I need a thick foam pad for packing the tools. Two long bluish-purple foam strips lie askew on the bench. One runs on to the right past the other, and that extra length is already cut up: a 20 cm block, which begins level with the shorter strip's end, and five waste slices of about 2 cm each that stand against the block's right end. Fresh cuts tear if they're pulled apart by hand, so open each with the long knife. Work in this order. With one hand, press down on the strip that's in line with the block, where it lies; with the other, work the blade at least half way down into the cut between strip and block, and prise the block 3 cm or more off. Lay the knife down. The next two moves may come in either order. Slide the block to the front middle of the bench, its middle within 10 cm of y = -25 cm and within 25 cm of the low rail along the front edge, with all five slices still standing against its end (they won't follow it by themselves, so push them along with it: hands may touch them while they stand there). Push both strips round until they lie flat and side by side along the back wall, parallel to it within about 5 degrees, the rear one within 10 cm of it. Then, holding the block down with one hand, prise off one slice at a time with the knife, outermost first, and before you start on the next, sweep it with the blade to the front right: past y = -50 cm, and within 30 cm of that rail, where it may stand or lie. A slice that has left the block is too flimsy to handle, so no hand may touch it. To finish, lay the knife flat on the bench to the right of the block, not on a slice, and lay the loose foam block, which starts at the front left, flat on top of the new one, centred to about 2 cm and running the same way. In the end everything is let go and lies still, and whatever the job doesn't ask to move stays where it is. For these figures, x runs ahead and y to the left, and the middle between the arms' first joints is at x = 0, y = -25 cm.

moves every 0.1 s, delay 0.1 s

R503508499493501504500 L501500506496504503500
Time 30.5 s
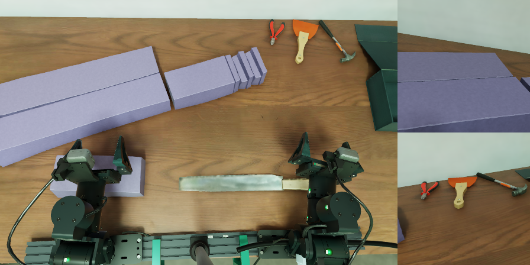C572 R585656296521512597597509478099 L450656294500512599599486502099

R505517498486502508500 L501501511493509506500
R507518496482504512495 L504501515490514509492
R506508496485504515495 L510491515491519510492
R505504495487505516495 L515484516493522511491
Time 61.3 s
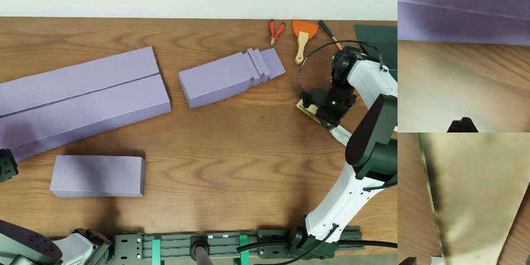C572 R613695322530593477566498575054 L389677282488595529591498541000

R502510489494501498500 L499498501
R503496495497501498500
R502487498
R502483501
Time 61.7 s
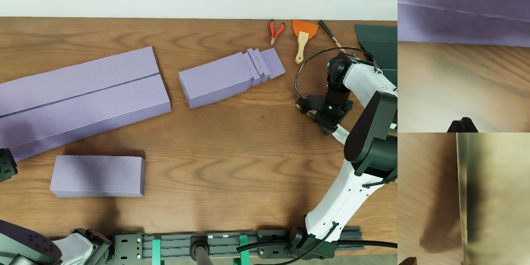C572 R613699318530591470567502574054 L389677282488595529591498541000

R502480505
R503479508504499498500
R503479508505499498500
R502477509505499499500
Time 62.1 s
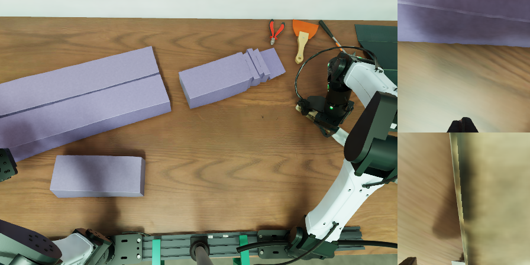C572 R613697316530590467567505574054 L388677282488595529591498541000

R502474509505500499500
R502473510506499499500
R502476510506499498500
R502478510506499498500
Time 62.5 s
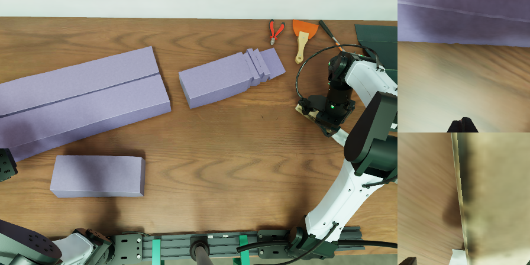C572 R613696316530589466567506574054 L388677282488595529591498541000

R503478510506500498500
R503479511507500499500
R503480511507500499500
R502480510507499499500
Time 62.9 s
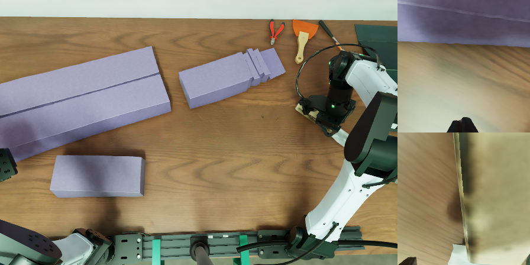C572 R613695316530589466567505574054 L388677282488595529591498541000

R502483509506499499500
R501489505503499500500
R500497502
hold
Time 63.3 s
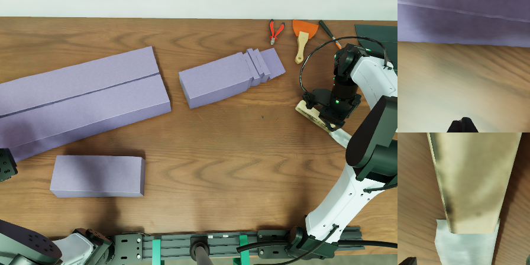C572 R614690319532590472567500574054 L389677282488595529591498541000

hold
hold
hold
hold
hold
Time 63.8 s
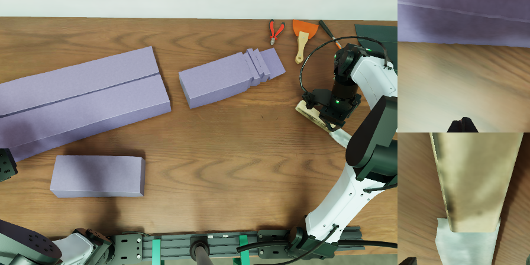C572 R614690319532590472567500575054 L389677282488595529591498541000

hold
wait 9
R486495499502501501494
R473488498504502503494
R462481497506504505500
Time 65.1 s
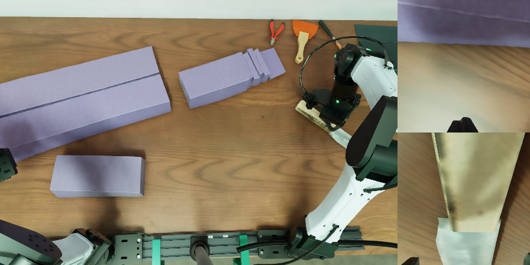C572 R613689319531591471566501575050 L389677282488595529591498541000

R465480497507504504500
R462483497507504504492
R459488494506505504492
R451491492505505504500
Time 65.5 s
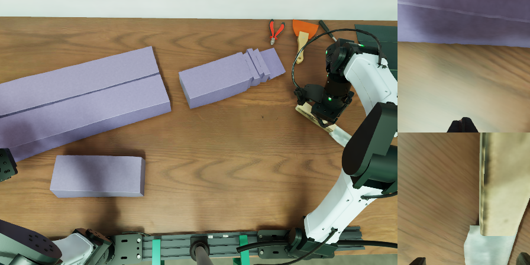C572 R603685319528593476567500574043 L389677282488595529591498541000

R459492493505505503500
R460492493505505503493
R459493492505506503493
R453494491505506504500
